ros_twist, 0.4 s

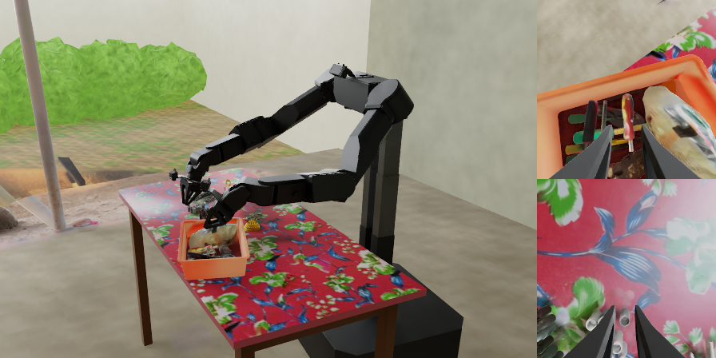R 662 -122 42, 39 12 -91, 30 -95 0, 18. L 669 270 124, 60 -35 -73, -50 -87 0, 28. Camera 993 1686 795, -32 -88 -34, -94 34 0

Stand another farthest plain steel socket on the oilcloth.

right_twist: {linear: {x: -0.006, y: -0.003, z: -0.020}, angular: {x: 0.00, y: 0.00, z: 0.00}}
right_gripper: {position: 0.018}
left_twist: {linear: {x: 0.000, y: 0.000, z: 0.000}, angular: {x: 0.00, y: 0.00, z: 0.00}}
left_gripper: {position: 0.028}
